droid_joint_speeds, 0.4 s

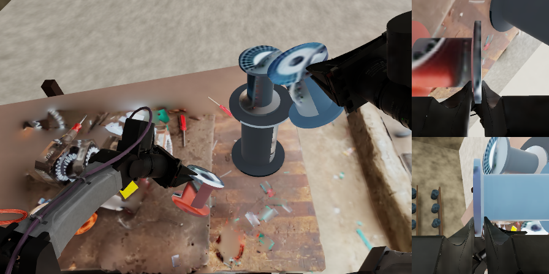R joints 39 68 111 -64 33 79, 254 -184 496, 95 7 -29, -24 -40 -88, 11. L joints -25 88 65 -32 19 -69, 308 71 164, 36 -53 -77, 49 -60 64, 11. Camera -118 25 823, 64 -1 -77, -14 -99 -10

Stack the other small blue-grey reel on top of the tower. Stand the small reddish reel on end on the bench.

[-0.40, 0.22, 0.28, 0.23, -0.43, 0.01, 1.00, -0.12, 0.05, -0.20, 0.48, 0.23, -0.06, 1.00]
